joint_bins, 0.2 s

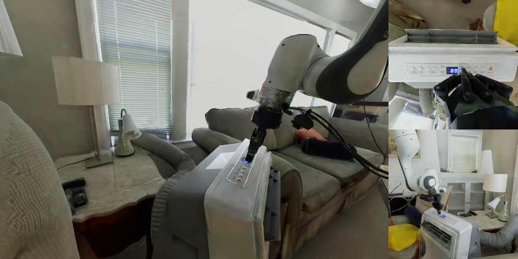R joints 20 18 3 -138 -14 169 24, 501 225 286, 21 6 -98, -23 97 1, 0. Camera 343 688 494, 63 -74 -26, -76 -65 3

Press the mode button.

134 133 126 131 126 130 135 0
